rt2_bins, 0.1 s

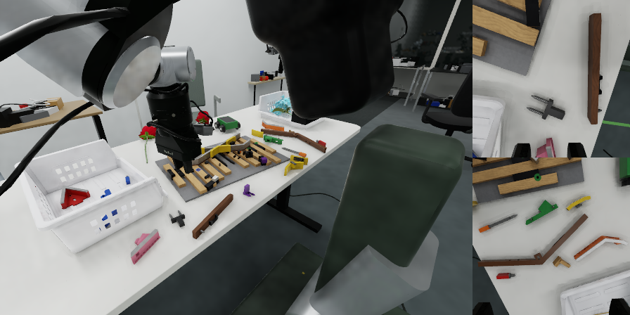R 273 -373 314, 6 17 -98, 95 -33 0, 91. L 149 265 157, 1 -7 -100, -98 -19 1, 29. Camera -295 509 447, 62 -62 -48, -70 -71 0

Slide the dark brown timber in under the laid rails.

0 128 128 128 128 128 128 0 126 126 124 129 129 129 176
